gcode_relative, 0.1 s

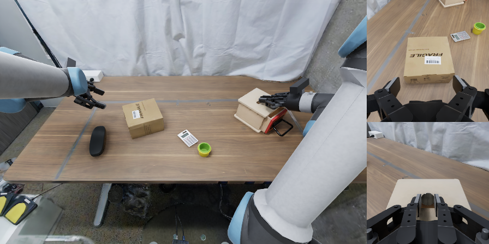R 618 -342 130, 70 56 -45, 62 -78 0, 22. L 551 344 192, 25 -66 -71, -93 -36 0, 85. Camera 10 24 622, 69 0 -72, -1 -100 -1

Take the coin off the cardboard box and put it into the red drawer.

T1 G91 G1 X0.0 Y0.0 Z0.0 A0.0 B0.0 C0.0 S3.9
